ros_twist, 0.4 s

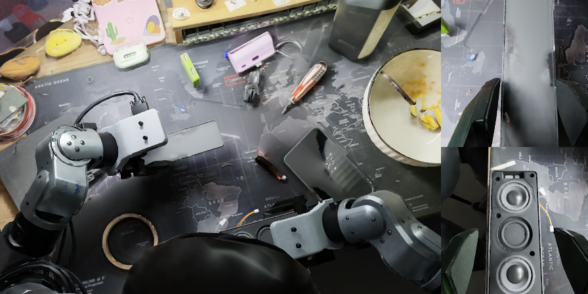R 120 -68 73, -23 60 -77, 93 36 0, 63. L 231 119 69, 24 -61 -76, -91 -41 3, 46. Camera 120 16 727, 19 2 -98, 13 -99 0

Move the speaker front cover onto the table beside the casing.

right_twist: {linear: {x: 0.000, y: 0.000, z: 0.000}, angular: {x: 0.00, y: 0.00, z: 0.00}}
right_gripper: {position: 0.063}
left_twist: {linear: {x: -0.019, y: -0.019, z: -0.091}, angular: {x: 0.00, y: -0.01, z: -0.09}}
left_gripper: {position: 0.035}
